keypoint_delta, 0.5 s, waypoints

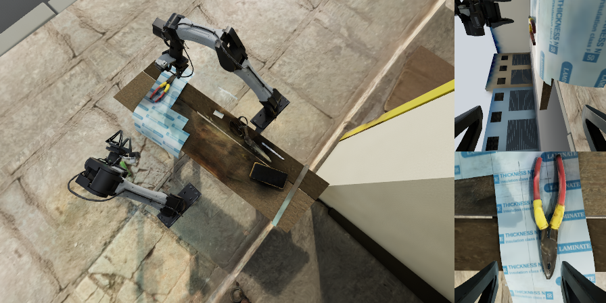R -238 968 558, -26 88 -39, -80 3 60, 59. L -466 1021 261, 32 6 95, -3 100 -5, 97. Camera 1077, 1 98 18, 100 -1 0

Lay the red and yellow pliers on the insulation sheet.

R501490499503503499494500503 L500500500499505500501496500
